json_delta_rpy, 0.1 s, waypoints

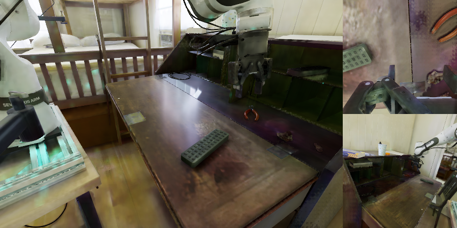R 524 -461 103, -5 -17 -98, 95 -31 1, 70. Camera 38 -672 288, 57 67 -47, 76 -65 0

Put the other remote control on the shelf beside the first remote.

{"arm": {"position": {"x": -29.0, "y": 3.5, "z": -31.0}, "rotation": {"roll": -1.8, "pitch": 8.0, "yaw": -26.3}}}
